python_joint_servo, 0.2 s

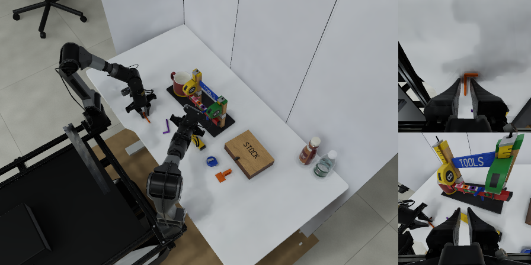R joints 48 82 -41 17 -3 5, 281 -28 140, 60 59 -54, 51 -80 -31, 13. L joints -28 79 -34 -12 45 -108, 171 184 16, -1 -17 -99, 100 -2 -1, 19. Camera -151 -672 1291, 31 42 -85, 81 -59 0
right.servo_j([0.834, 1.428, -0.717, 0.292, -0.050, 0.089])
right.gripper.move(0.013)
left.servo_j([-0.481, 1.373, -0.597, -0.204, 0.793, -1.882])
left.gripper.move(0.019)

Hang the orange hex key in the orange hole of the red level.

right.servo_j([0.767, 1.340, -0.687, 0.068, 0.136, 0.316])
right.gripper.move(0.012)
left.servo_j([-0.478, 1.371, -0.587, -0.215, 0.779, -1.868])
